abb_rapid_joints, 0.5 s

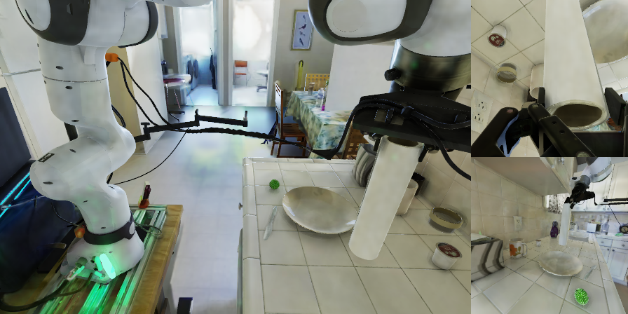R joints -15 7 -9 -93 34 105 -85, 634 -130 311, 31 42 -85, -81 58 -1, 64. Camera 341 -504 490, 1 89 -46, 100 -1 1
MoveAbsJ [-14.8,7.1,-8.7,-92.7,33.6,105.4,-85.0], vmax, fine, tool0;
g_MoveTo 64.0;

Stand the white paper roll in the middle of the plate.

MoveAbsJ [-9.7,-4.5,-3.9,-108.5,29.2,118.4,-68.6], vmax, fine, tool0;
g_MoveTo 23.9;
